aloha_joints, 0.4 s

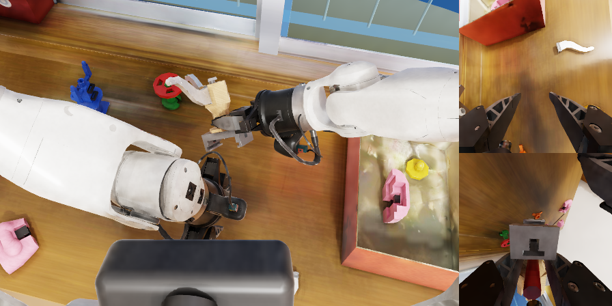R joints 26 -50 -55 -101 -57 -5 -26, 443 0 200, 19 83 -52, -70 49 53, 30. L joints -33 -62 44 -135 -76 37 4, 282 1 142, 21 -31 -93, -93 23 -29, 55. Camera 0 -25 854, 49 2 -87, 2 -100 -1
[-0.573, -1.081, 0.762, -2.348, -1.334, 0.647, 0.069, 0.66, 0.456, -0.874, -0.957, -1.762, -0.987, -0.085, -0.459, 0.36]

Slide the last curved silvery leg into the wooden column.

[-0.471, -1.154, 0.657, -2.310, -1.607, 0.728, 0.255, 0.67, 0.456, -0.874, -0.957, -1.762, -0.987, -0.085, -0.459, 0.00]
